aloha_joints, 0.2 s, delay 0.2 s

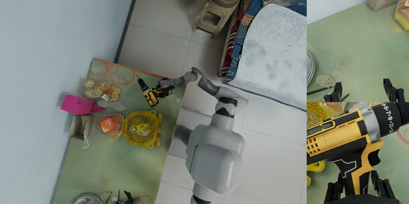R joints -34 14 25 -119 0 26 56, 329 -254 120, 66 50 -56, 56 -83 -8, 49. L joints 29 31 -45 -112 -12 37 -59, 368 433 194, 76 -29 -57, -38 -92 -4, 72. Camera 315 -116 1396, 2 -6 -100, -96 -27 0
[0.501, 0.549, -0.784, -1.959, -0.205, 0.642, -1.021, 1.00, -0.596, 0.238, 0.444, -2.074, -0.002, 0.462, 0.969, 0.67]

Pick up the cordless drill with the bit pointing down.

[0.501, 0.549, -0.784, -1.959, -0.205, 0.642, -1.021, 1.00, -0.574, 0.116, 0.503, -1.907, 0.195, 0.174, 1.048, 0.08]
